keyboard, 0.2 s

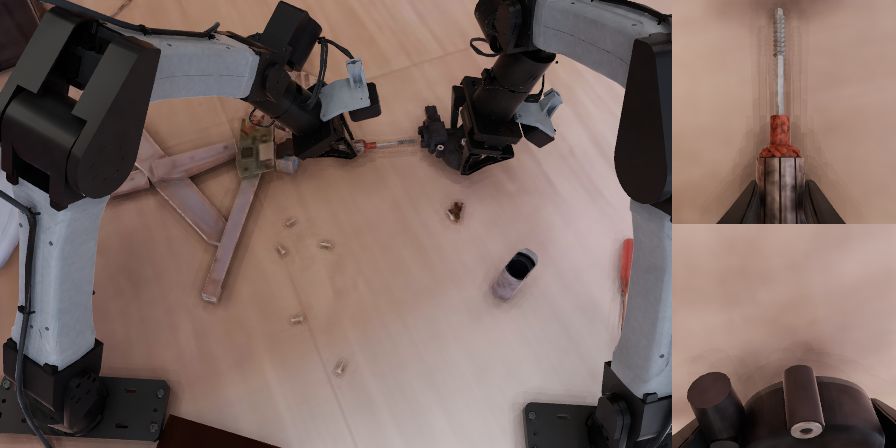R 188 673 492, -25 97 -6, 8 -4 -100, 71. L 20 683 503, 62 78 5, 13 -4 -99, 22. Camera 709, 0 88 48, 100 0 0

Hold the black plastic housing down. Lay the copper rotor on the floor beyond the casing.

R> f12 s2 x41 L> a1 r4 x22
